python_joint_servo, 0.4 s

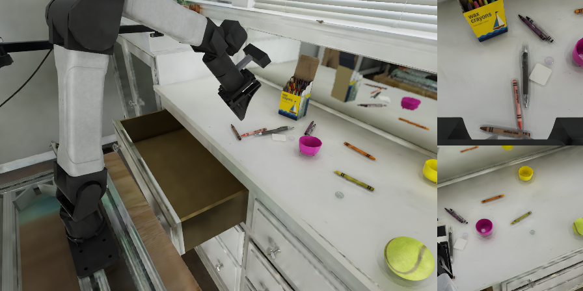R joints 13 108 82 -29 13 25, 447 85 72, 60 -9 -79, -24 -97 -7, 32. Camera 30 -409 400, 48 68 -56, 82 -58 0
arm.servo_j([0.232, 1.879, 1.429, -0.505, 0.225, 0.430])
arm.gripper.move(0.032)

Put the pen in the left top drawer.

arm.servo_j([0.120, 2.269, 1.972, -0.684, 0.243, 0.338])
arm.gripper.move(0.028)
